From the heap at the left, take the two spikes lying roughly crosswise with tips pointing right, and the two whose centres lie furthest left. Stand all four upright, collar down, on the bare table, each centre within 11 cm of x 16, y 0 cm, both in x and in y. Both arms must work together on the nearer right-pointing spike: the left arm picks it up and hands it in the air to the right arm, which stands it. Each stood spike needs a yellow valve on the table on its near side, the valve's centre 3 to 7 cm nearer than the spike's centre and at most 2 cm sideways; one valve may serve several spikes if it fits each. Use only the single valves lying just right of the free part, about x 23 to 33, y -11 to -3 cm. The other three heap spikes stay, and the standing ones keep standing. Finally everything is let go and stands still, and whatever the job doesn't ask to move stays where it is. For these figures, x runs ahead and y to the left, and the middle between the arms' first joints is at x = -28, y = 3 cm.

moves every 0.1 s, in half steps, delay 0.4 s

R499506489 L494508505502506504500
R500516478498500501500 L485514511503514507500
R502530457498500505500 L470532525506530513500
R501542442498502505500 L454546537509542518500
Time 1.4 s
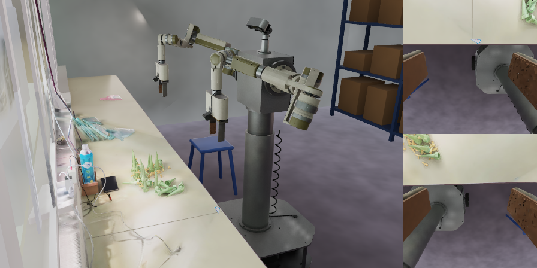C519 R443623777501600499469501595084 L514624603502600500467501594084

R504554420497500508500 L442560550513554523500
R505564403496498511500 L432572561515564526500
R506570400497498508500 L430576562515566528500
R507572397497498508500 L429578565515568528500
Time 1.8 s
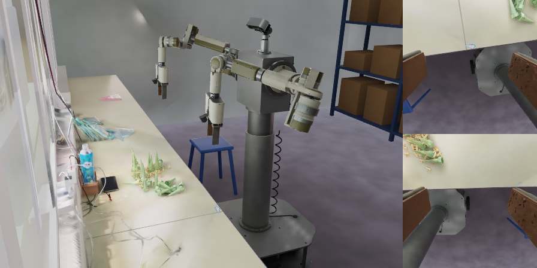C519 R442627771497600498469501595084 L509629608494600505484495599084

R508570395496498511500 L431578564516566525500
R508570396496498511500 L433576565516566525500
R508572396497498508500 L438570560516562525500
R510572396497498508500 L441566557516558524500
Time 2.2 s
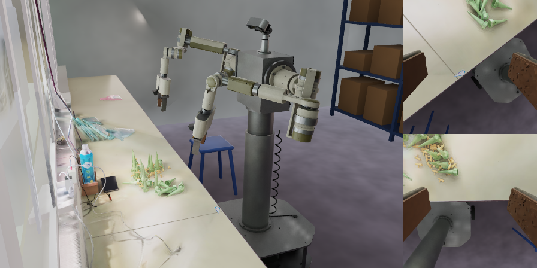C519 R442640750489599495468501595084 L493644621480595523535485592084

R510572396495498509500 L442562554513554523500
R511572397495498509500 L444560555512552521500
R510562413497500508500 L453548546510544517500
R510552429498500505500 L463538539510534515500
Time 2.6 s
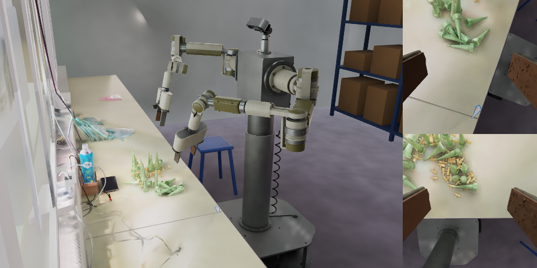C519 R442653728479598493467500594084 L478660634479586546578487561084

R509536454 L474524525507522510500
R509524472498500501500 L484514517504514505500
R505514487 L491504509502508504500
R505508497 L498498505
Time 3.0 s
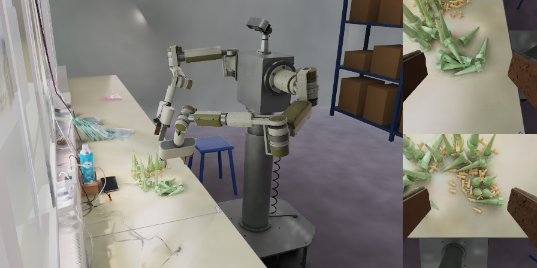C519 R442666708472595490466500594084 L467672644485579560596497528084

R504506498
R502506499
R502506499
R502504499
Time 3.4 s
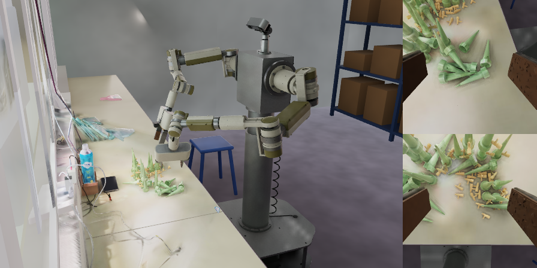C519 R443669703470595489465500594084 L464675647488576564598499519084

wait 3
R503514496502502495500
R506526493504504489500
R509552482507508481482
R510576475510512473482
R510600471509516467472
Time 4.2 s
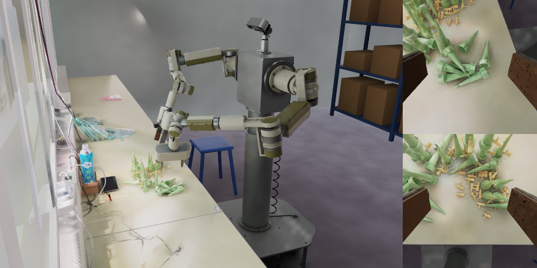C519 R443670703471595489466500594084 L464675647488576564598499518084

R513616467508518465476
R510606480506510480491
R506590490502502495500
R504564498
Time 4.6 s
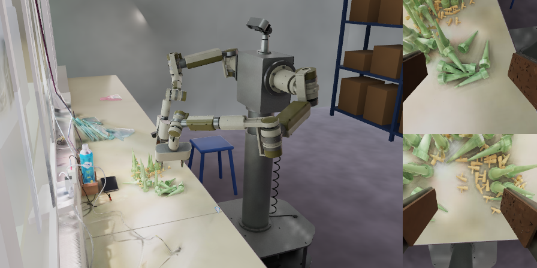C519 R445683699487599496474500596060 L464675647488576564598499518084

R504538500
R503518501
R503504501
hold
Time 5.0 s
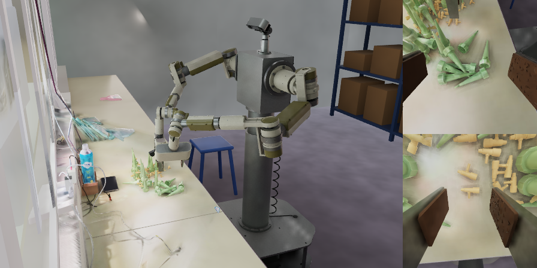C519 R446704695499600500480500598044 L464675647488576564598499518084

hold
R500506500500502500494
R498514501500502500494
R500516500
